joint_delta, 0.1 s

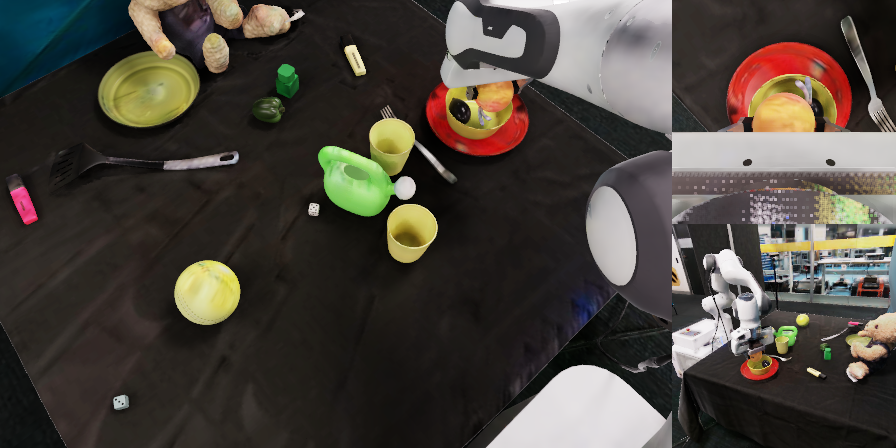R joints -16 22 -20 -106 11 127 35, 528 -352 96, -1 1 -100, 50 87 0, 64. Camera 244 245 761, 35 -30 -89, -64 -77 1

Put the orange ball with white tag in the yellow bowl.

R491533504511513525490495
